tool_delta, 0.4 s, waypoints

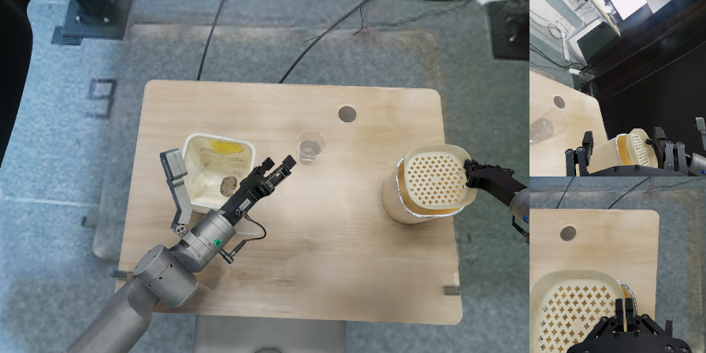R 412 700 222, -18 70 69, 98 12 13, 3. L 20 612 195, 65 13 75, 45 -86 -24, 70. Camera 890, 0 96 27, 100 0 0

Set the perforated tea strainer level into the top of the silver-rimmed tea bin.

R493507502498498498497 L500500500500500500501
